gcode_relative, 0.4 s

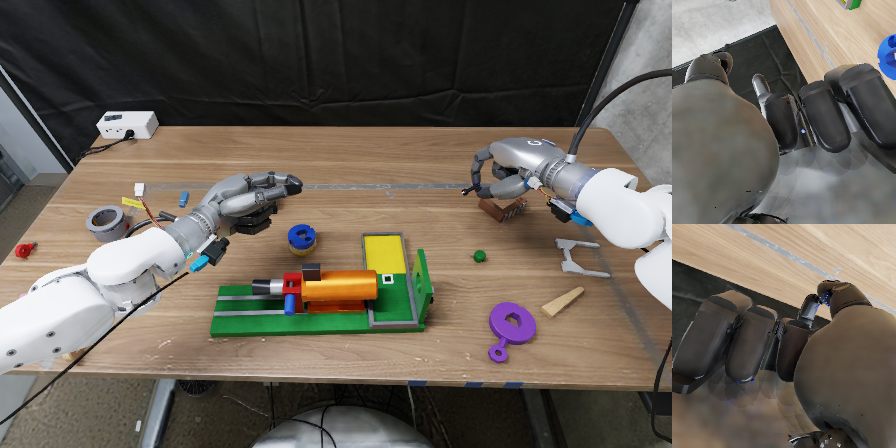R 599 -236 153, 28 25 -92, -96 7 -27, 3, tips -49 -158 222, -49 -169 221, -27 -140 130, -8 -146 122, 9 -152 116. L 526 87 216, 6 -100 -4, 84 7 -54, 26, tips -59 154 218, -60 190 218, -28 152 127, -8 158 118, 9 162 111. Camera 64 4 642, 67 3 -74, 2 -100 -2

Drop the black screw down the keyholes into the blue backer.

T1 G91 G1 X-25.0 Y91.0 Z31.5 A13.3 B-8.6 C6.0 S0.0
T2 G91 G1 X3.3 Y-9.0 Z15.4 A-9.0 B11.6 C-1.3 S25.0
